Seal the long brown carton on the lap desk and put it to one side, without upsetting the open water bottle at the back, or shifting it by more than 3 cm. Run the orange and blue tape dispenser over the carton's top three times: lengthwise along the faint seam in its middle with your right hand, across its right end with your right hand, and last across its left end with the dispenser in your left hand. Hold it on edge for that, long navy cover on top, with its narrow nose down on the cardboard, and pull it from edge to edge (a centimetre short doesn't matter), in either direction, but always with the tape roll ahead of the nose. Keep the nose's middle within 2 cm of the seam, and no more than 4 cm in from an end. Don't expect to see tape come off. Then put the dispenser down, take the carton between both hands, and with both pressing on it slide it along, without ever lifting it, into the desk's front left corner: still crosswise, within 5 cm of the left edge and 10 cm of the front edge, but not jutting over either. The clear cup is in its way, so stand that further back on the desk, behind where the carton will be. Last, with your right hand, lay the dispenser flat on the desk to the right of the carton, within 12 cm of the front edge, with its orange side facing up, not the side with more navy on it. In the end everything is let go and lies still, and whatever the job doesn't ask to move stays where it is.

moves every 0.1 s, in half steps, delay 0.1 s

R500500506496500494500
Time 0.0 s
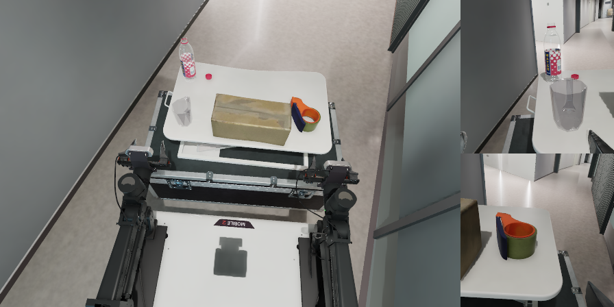C561 R589696357511506599599494490088 L434691369505496600600507495088

R503500514491498487500
R506490530482496469495
R509482544477494455495
R510480558468488440493
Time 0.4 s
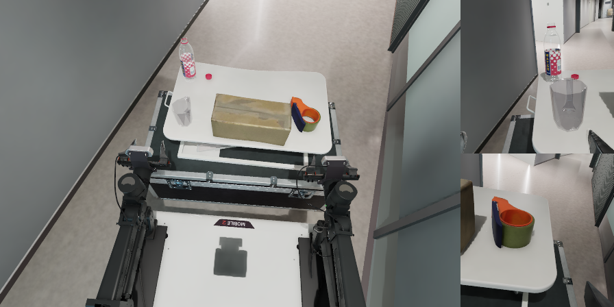C561 R590698361511518598598482492085 L434691369505496600600507495088

R512484565462484430495
R512490567457478427492
R512500563453474427494
R510508559451468429492
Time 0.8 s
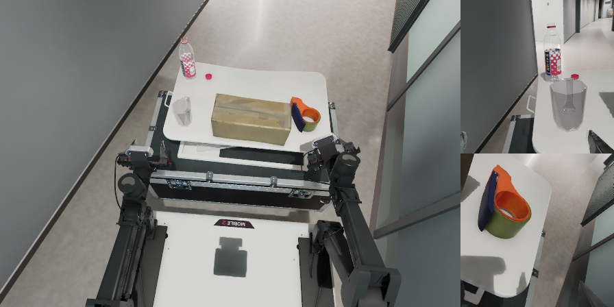C561 R592696373511539592582444514076 L434691369505496600600507495088

R510508558450466433495
R508512556448460435492
R507516552448456439494
R505520548448450443492
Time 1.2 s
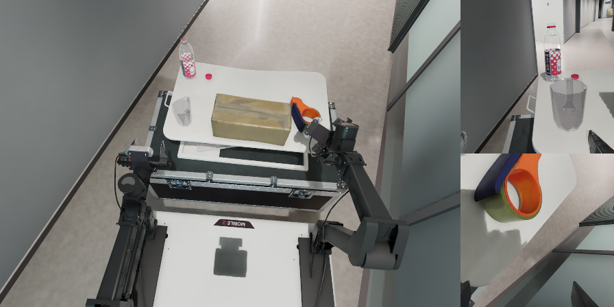C561 R593697388512564576542427554066 L434691369505496600600507495088

R505522546446448445495
R503522544447442449493
R503526540447440453495
R500528536445436459492
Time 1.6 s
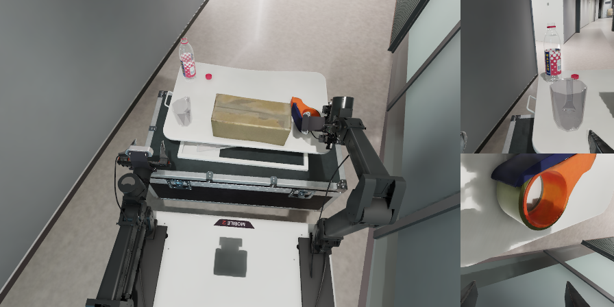C561 R594701398512582557496443582057 L434691369505496600600507495088

R498530534446434463494
R498530532446430469492
R498532528444428473494
R497530520449434479493
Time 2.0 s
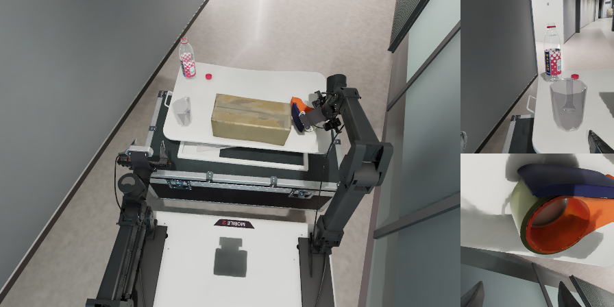C561 R594706407511593536457471586049 L434691369505496600600507495088

R497528512453440483500
R496518502465456488500
R498514494476470494500
R497504490486486497500
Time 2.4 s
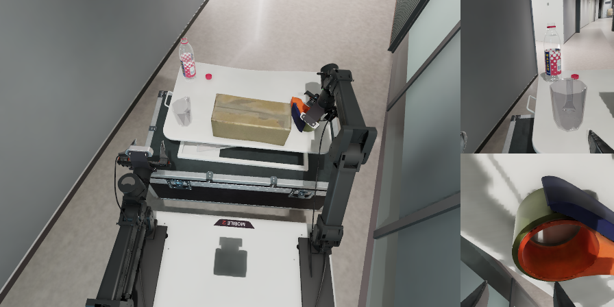C561 R593711412510598517430495571043 L434691369505496600600507495088

R499500490492494499500
R499500490
R499500490
R499500492
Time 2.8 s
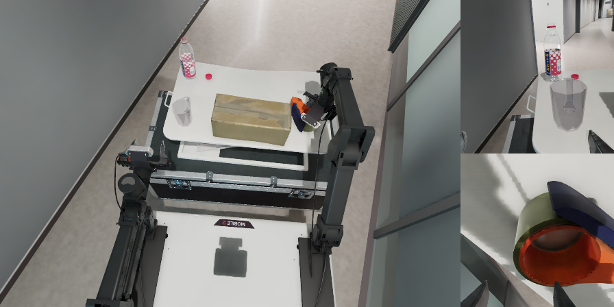C561 R593711412510598515427498568043 L434691369505496600600507495088

R499500492
R500500494
hold
hold
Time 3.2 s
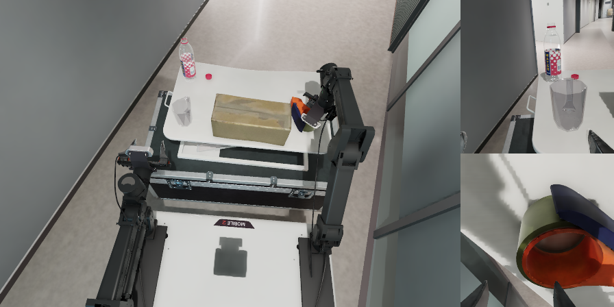C561 R593711411510599513427499568043 L434691369505496600600507495088

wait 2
R502512500
R504524502
R506540508
R509548511504498500500
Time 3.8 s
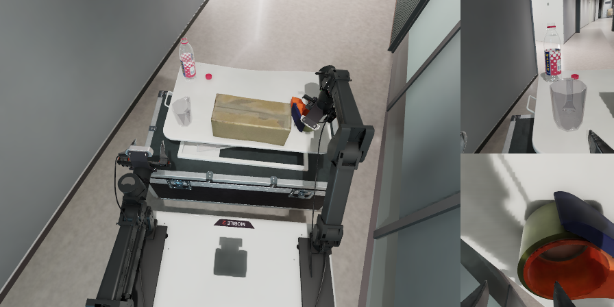C561 R593715410511599511426500568043 L434691369505496600600507495088

R511550513
R509544513
R507534514
R505530510
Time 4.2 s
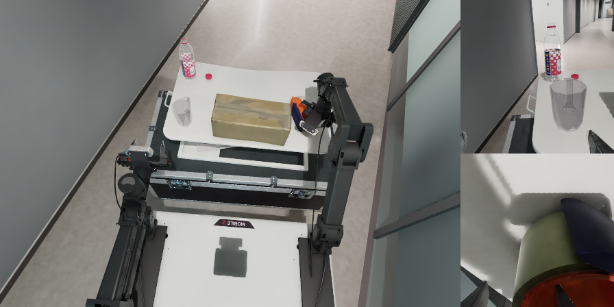C561 R595724411511599512426500567043 L434691369505496600600507495088

R504518506502502500460
R502508504502502500460
R502502504502500500472
R502500502500500500490
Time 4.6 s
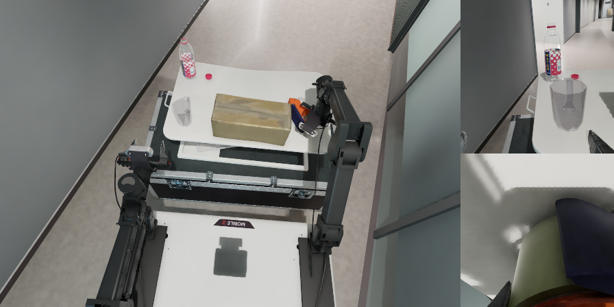C561 R595726412512599513426500567011 L434691369505496600600507495088

R500500502500502502490
R500502502500502502490
hold
hold
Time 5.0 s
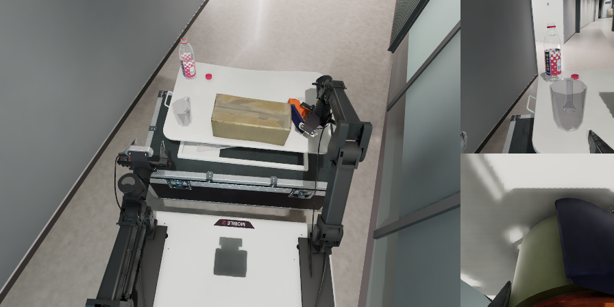C561 R595727412511599512426500567011 L434691369505496600600507495088

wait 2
R502486500
R502472496
R499440488508510501490
R497410482514520503490
R489402483528540504490
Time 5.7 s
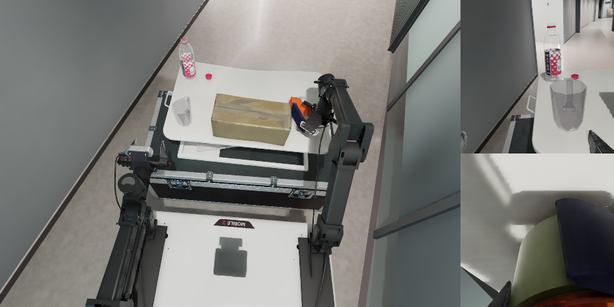C561 R596722411512598513428499570011 L434691369505496600600507495088

R483414483534554506490
R475430490539562510490
R474434496543564511490
R472434498545564515490
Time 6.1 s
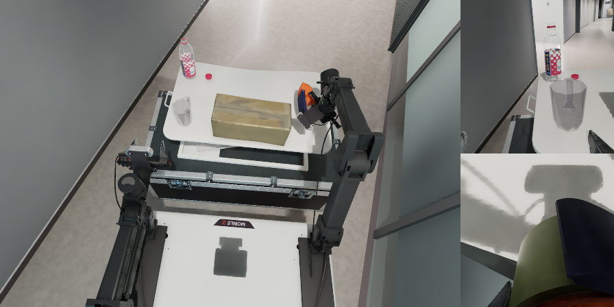C561 R592708407514595528455482587011 L434691369505496600600507495088

R468436500547562517490
R464438502549560521490
R460442505550560525490
R456444509550558527490
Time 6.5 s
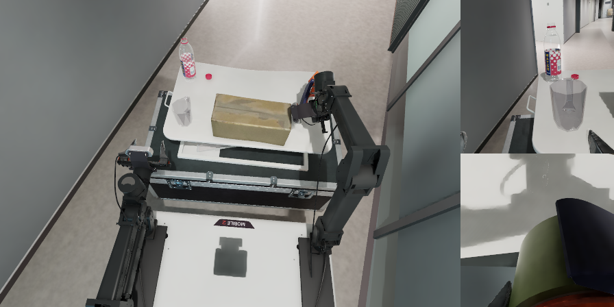C561 R586698406518588545492456589011 L434691369505496600600507495088

R454444509552558529490
R450448509552556533490
R448448509552554535490
R445452512555552539490
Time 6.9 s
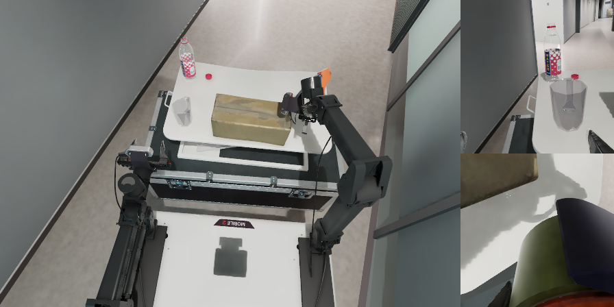C561 R575691406522575562534435568011 L434691369505496600600507495088

R443454514555550541490
R439456516557548544490
R435456514557546544490
R429458515557544548490
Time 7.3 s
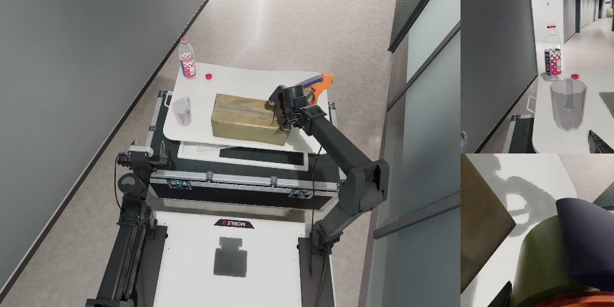C561 R562687407524561575565432534011 L434691369505496600600507495088

R427460517557542550490
R425470519557538552490
R421476517555534553490
R415476517556532557490
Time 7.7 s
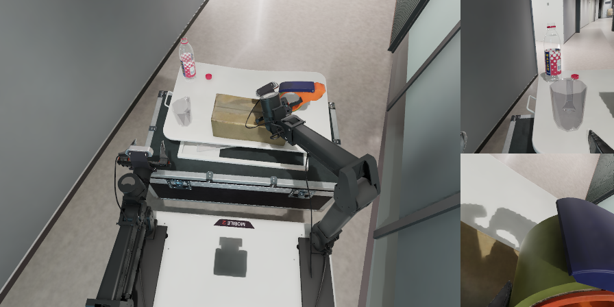C561 R547685409525544586587451500011 L434691369505496600600507495088

R413476518556530559490
R417478517554526557490
R419478517551522553490
R443472514541516542490
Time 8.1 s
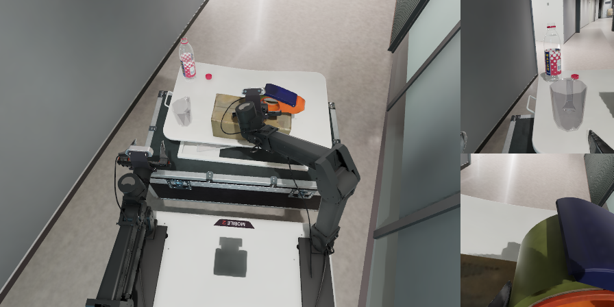C561 R529687412526527593596484478011 L434691369505496600600507495088

R464472508530512530490
R490472505519510517490
R500476500513508509490
R504478500508506503490
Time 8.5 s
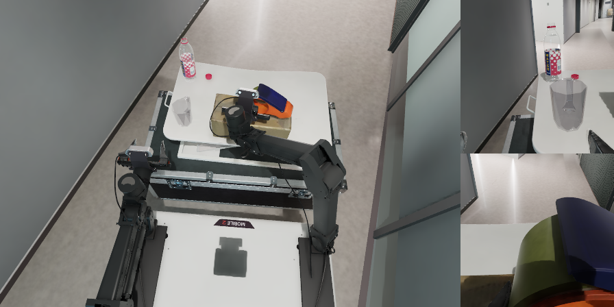C561 R524686413526520594596498473011 L434691369505496600600507495088

R502480500506504504490
R502482498506504504490
R502482498506504502490
R502484498
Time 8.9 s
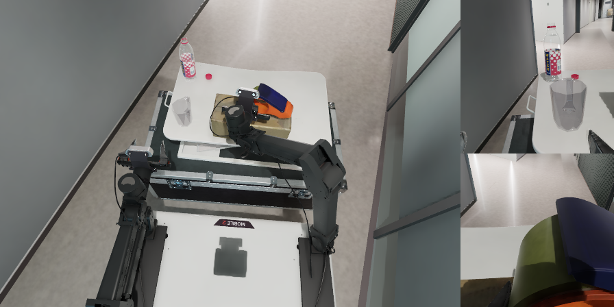C561 R525685413528519594596499472011 L434691369505496600600507495088

R500490500
R500494500
R500496500
hold
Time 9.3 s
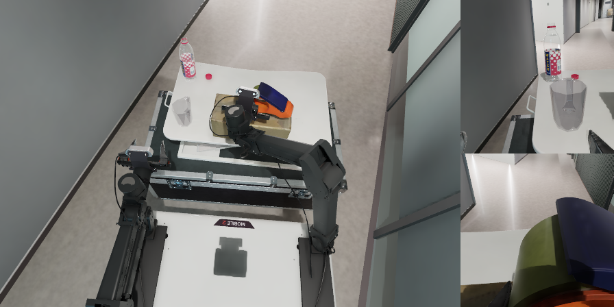C561 R525684413529518594596500471011 L434691369505496600600507495088

hold
R500504498502498506490
R502510498505496512490
R502518498507496518490
R500522498509494519490
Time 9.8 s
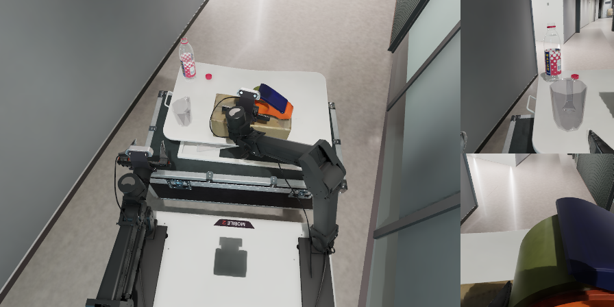C561 R525685412527517595596505472011 L434691369505496600600507495088

R500518500507496514490
R500516502503498508490
R498516502
R498524502
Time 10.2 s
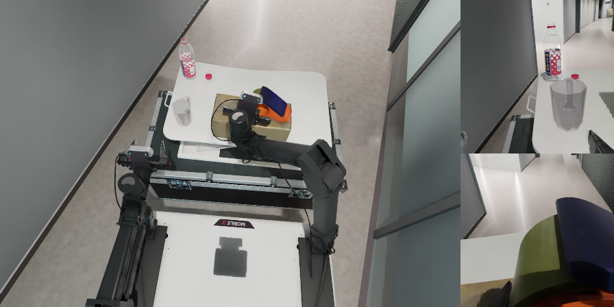C561 R525687412525515596595512473011 L434691369505496600600507495088

R500520502498498500532
R500514502498498500532
R500510502498498500524
R500512500498498500506
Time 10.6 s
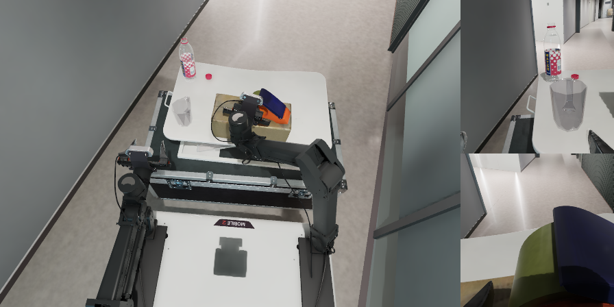C561 R525688412525515596595513473038 L434691369505496600600507495088

R500512500
R498514500
R498510502
R498508502
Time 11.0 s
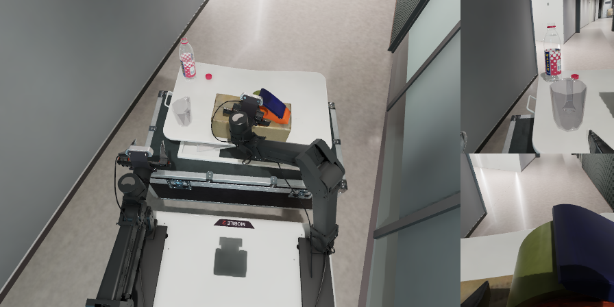C561 R525688412525515596595513473041 L434691369505496600600507495088

R500508500
R500506500
hold
hold
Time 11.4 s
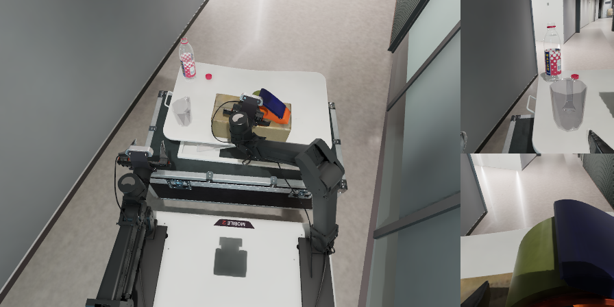C561 R525689412525515596596512474041 L434691369505496600600507495088

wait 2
R497498486
R494496474
R486488445
R483476423
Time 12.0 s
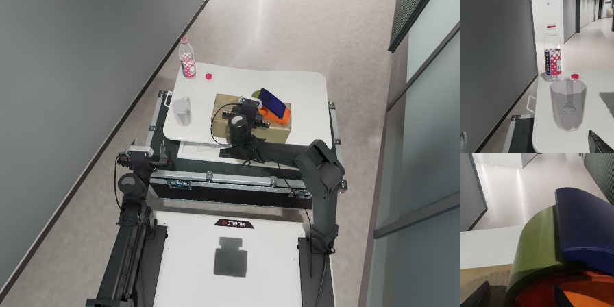C561 R524690408524516596596511474041 L434691369505496600600507495088

R499456426496480496506
R518444439489460491506
R532432460487444487508
R532438470485436483506
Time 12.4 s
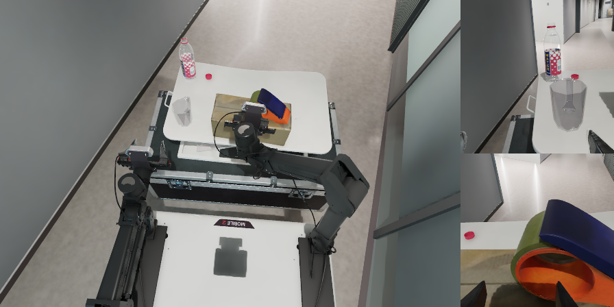C561 R525681396508519598599509490048 L434691369505496600600507495088

R529450478485432479509
R527462482483430479507
R527476490483430479509
R528482498483428481507
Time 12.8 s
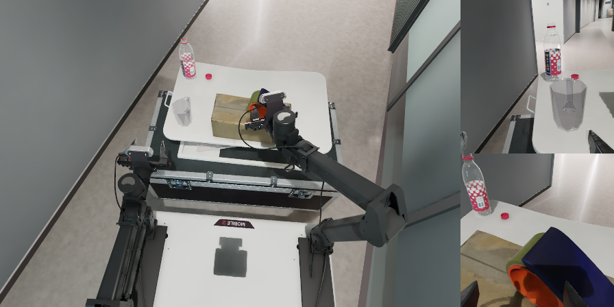C561 R533671394471530591595501530059 L434691369505496600600507495088

R526492506485428481509
R525500512485426483506
R525514518483426483508
R529518522485426483506
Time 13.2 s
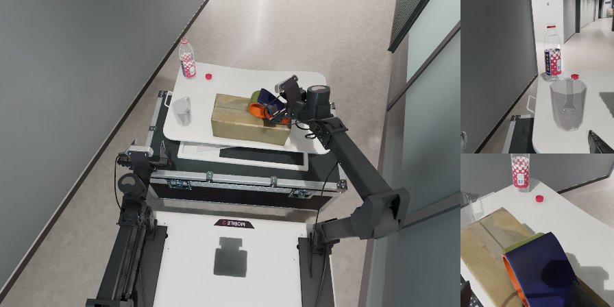C561 R541669400438545564571498570070 L434691369505496600600507495088

R527520520487430485508
R527520514487434487505
R516514503489450491500
R509510491492464495500
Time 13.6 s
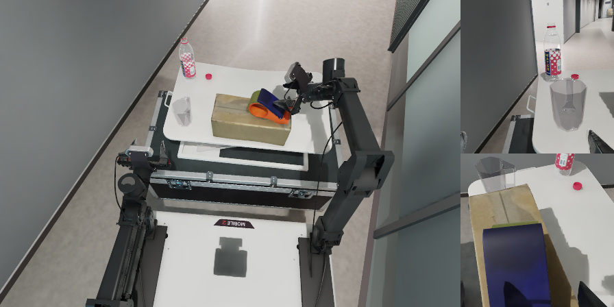C561 R547672406425555537544500590077 L434691369505496600600507495088

R499500488496478498500
R497496488500488502500
R495494490500494504500
R496492494
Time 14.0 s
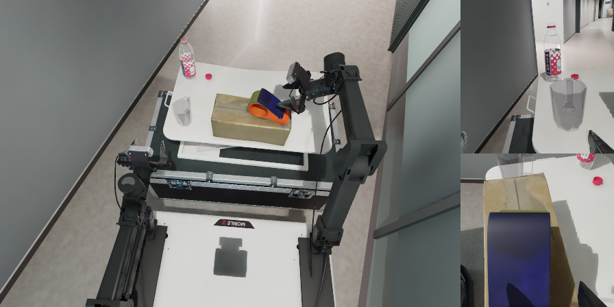C561 R548674406423558527533501594077 L434691369505496600600507495088

R496494494
R496494494
R496496496
R498496498
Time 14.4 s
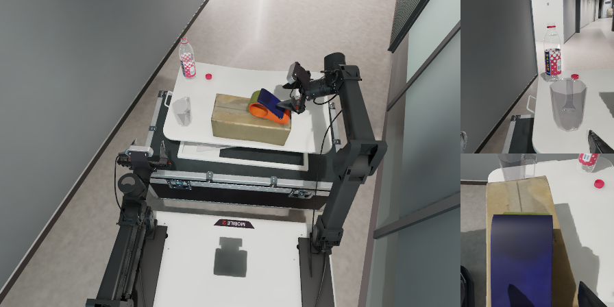C561 R547673405422557526532501595077 L434691369505496600600507495088

hold
hold
hold
hold
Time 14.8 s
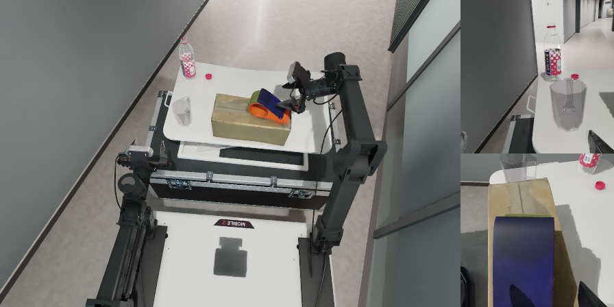C561 R547673405422557525532501595077 L434691369505496600600507495088

R490510503
R480518505
R464530508
R457532513
R461528517
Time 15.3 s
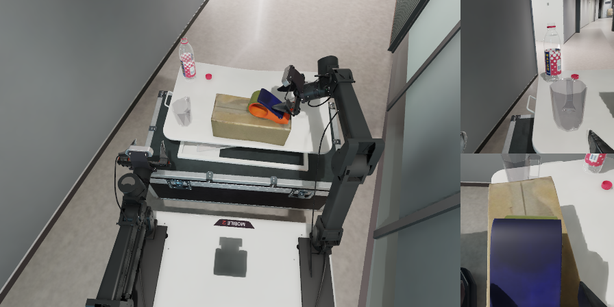C561 R542678406421556524530503595077 L434691369505496600600507495088

R465522518
R473518516
R477518513
R489512511502502498460
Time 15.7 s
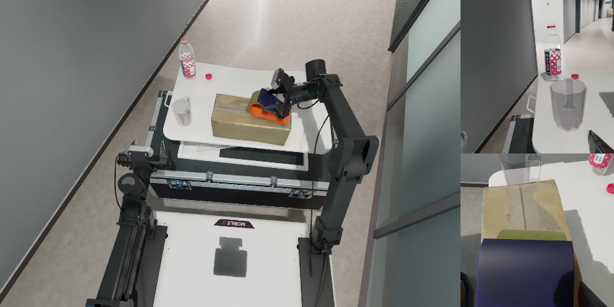C561 R535682407421556524530502595077 L434691369505496600600507495088

R497506508502502498460
R500504504500502498460
R500504504500502498460
R502504504500502498460
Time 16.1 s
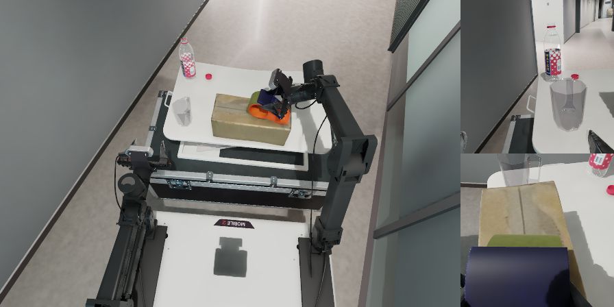C561 R534683408421556524530501595061 L434691369505496600600507495088

R502504504500502498460
R502504504
R502504504
R502504504
R502504504
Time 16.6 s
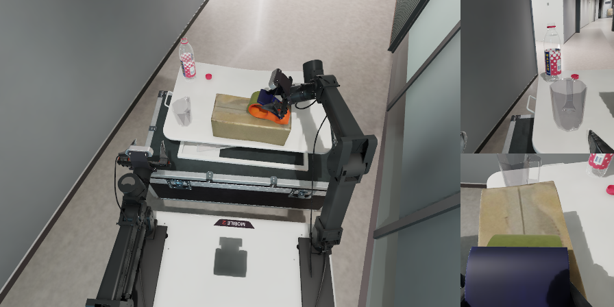C561 R534683408421556524530501595061 L434691369505496600600507495088

R502504502
R502502502
R502502502
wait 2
R502488502
R504474500
R530456494503492514490
R551436487506482534490
R569436482511474549490
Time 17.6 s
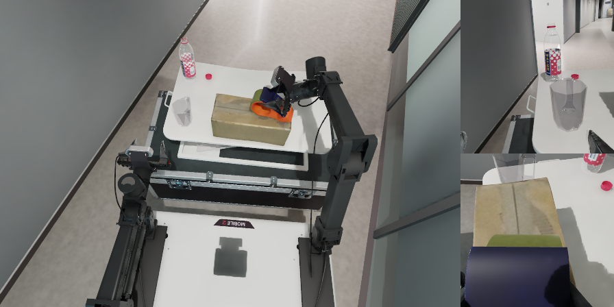C561 R541679410419553525530502595061 L434691369505496600600507495088

R571446477514468557490
R537472476511474545490
R509490477506484530490
R487482485507490518490
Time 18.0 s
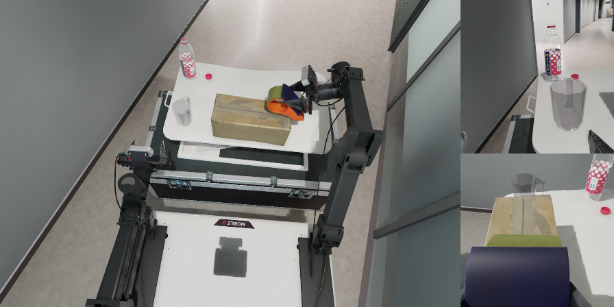C561 R552678409408536517519503598061 L434691369505496600600507495088

R487472489505494518490
R489470491503496516490
R489470491503496516490
R489470491503498516490
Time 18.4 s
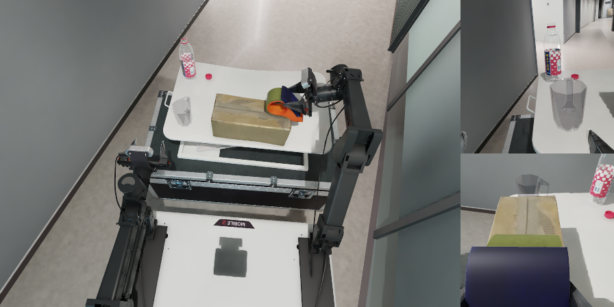C561 R552679408408535515517501599061 L434691369505496600600507495088

R490470493501498516490
R492472495503498512490
R494476494503498508490
R498488496
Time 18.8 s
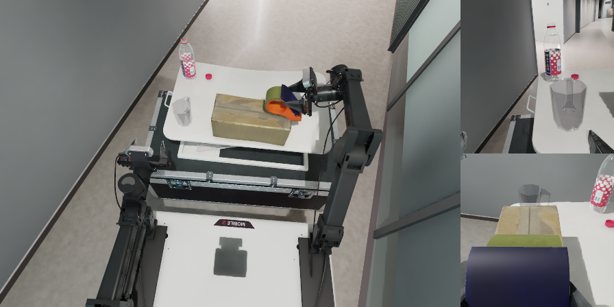C561 R551676408405529515516502599061 L434691369505496600600507495088

R500494498
hold
hold
hold
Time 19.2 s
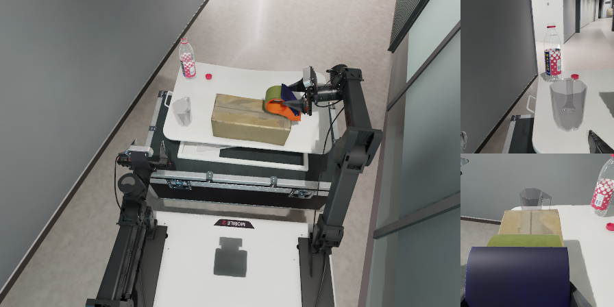C561 R551675407405528514515502599061 L434691369505496600600507495088

R502508500
R504516498
R504520498
R504520500
R488512503
